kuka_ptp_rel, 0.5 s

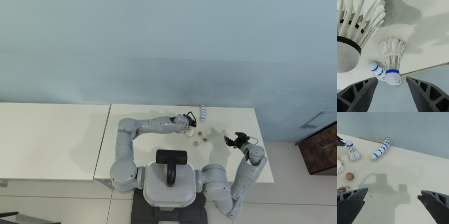R joints -110 -67 138 -114 -3 38 70, 362 -415 133, 76 28 -58, 36 -93 2, 79. L joints 16 -77 7 -87 76 -24 -44, 502 -150 89, 57 -40 -72, 58 82 0, 42. Camera -156 17 1245, 52 1 -85, 5 -100 2

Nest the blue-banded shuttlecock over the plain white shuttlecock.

L: PTP_REL {A1 0.98, A2 -3.09, A3 0.93, A4 6.13, A5 1.70, A6 0.54, A7 3.34}
L: GRIP(38.8)
